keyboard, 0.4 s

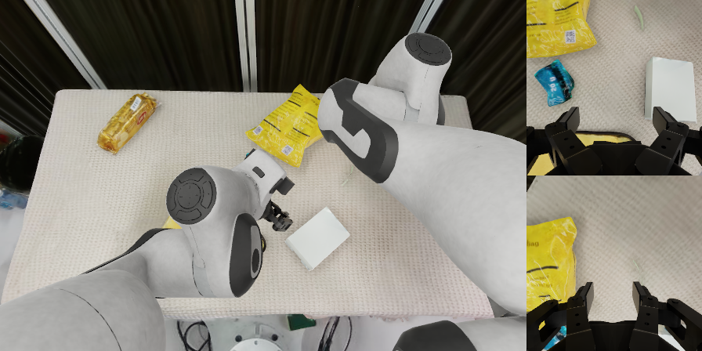R 213 721 372, -8 100 6, 65 9 -76, 45. L 15 701 216, 31 91 26, 70 -4 -71, 82. Camera 849, 0 93 37, 100 0 0

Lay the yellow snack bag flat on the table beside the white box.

R> a6 f4 w57 i3 q1 l1 L> a8 f13 w53 k1 q3
